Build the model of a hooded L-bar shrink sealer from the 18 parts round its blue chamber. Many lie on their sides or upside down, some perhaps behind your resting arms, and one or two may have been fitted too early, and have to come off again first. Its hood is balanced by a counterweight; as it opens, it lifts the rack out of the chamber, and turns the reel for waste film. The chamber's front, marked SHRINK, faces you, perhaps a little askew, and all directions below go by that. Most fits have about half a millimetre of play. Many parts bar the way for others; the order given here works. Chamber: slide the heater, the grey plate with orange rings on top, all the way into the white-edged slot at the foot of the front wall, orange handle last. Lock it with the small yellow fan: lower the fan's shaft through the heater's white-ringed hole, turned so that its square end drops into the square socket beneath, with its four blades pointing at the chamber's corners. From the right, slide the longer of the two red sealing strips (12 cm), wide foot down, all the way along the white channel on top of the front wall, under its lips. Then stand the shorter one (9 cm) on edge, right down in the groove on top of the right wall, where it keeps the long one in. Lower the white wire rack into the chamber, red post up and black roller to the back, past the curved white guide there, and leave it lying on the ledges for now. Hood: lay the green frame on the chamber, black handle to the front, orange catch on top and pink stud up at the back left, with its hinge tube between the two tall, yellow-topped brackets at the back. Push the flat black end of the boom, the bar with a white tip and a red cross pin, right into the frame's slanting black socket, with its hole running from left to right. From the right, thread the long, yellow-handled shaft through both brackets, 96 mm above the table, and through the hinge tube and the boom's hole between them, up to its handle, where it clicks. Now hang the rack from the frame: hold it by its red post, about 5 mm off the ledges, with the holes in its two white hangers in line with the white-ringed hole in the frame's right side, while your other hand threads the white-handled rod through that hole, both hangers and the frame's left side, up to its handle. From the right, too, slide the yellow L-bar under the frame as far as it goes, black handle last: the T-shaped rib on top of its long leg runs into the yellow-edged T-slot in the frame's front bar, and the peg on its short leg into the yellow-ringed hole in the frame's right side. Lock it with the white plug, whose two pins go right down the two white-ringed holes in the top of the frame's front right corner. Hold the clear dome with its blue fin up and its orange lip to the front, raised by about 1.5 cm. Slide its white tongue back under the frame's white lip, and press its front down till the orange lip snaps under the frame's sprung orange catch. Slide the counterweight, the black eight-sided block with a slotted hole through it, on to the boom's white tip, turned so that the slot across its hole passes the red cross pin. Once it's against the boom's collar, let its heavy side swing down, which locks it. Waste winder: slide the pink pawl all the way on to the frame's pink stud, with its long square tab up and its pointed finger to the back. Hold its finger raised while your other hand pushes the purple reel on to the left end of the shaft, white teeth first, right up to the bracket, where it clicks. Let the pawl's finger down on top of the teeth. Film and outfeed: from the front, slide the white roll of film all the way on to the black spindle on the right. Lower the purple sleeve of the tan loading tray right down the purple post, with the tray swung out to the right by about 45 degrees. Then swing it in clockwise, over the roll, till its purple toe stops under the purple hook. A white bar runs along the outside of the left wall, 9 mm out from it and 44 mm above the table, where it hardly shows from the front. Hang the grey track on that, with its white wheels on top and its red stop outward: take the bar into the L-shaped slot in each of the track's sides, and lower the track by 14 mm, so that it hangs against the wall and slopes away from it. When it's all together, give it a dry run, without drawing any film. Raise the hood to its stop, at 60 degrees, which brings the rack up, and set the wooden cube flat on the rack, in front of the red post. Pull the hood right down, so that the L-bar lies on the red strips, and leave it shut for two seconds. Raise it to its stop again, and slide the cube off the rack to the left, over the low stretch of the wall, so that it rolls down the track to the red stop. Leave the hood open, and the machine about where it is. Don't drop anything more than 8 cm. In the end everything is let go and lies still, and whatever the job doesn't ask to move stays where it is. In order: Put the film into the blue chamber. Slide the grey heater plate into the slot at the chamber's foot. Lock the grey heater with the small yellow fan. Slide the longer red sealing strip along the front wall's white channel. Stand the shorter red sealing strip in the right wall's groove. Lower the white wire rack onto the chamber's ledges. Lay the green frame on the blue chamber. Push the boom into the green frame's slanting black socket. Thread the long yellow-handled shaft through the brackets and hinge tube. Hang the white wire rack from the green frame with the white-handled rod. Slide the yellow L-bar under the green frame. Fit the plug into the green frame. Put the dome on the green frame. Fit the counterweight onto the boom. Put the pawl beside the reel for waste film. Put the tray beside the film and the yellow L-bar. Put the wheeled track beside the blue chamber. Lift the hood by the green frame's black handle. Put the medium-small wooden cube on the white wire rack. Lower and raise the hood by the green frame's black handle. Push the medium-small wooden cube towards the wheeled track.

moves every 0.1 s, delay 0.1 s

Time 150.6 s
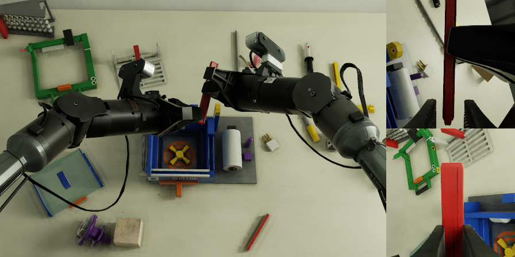C565 R515659343436565541570571498015 L509660332580551532559425471023

L505504506
L504503505
L502502504501499500491
L500501504501499500491
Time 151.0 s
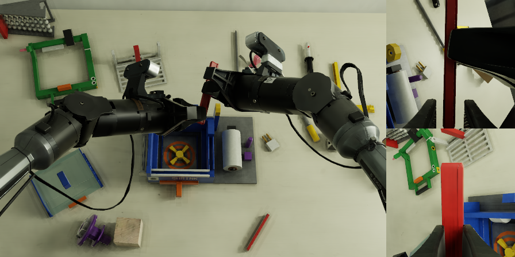C565 R515659343436565541570571498015 L510661333580551531559425471016

L499500503501499500495
L499500503
L498500503
L498500503
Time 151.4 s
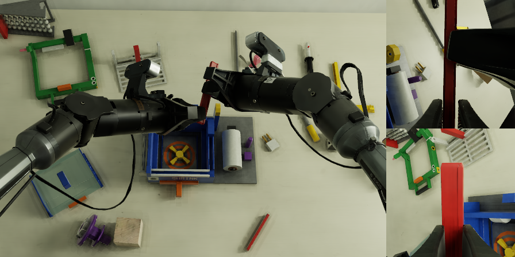C565 R515659343436565541570571498015 L510661333580550532559425471014

L499500502501499501493
L499500501500499500493
hold
hold
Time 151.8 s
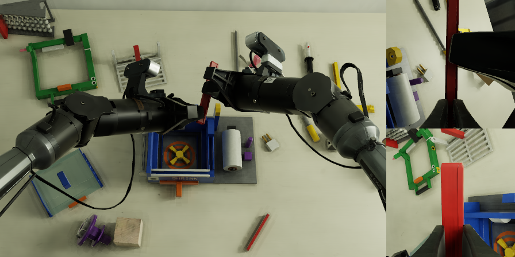C565 R515659343436565541570571498015 L510661333580550532559425471006

hold
hold
L500500500500500500494
L500500500500500500494
L500500500500500500495
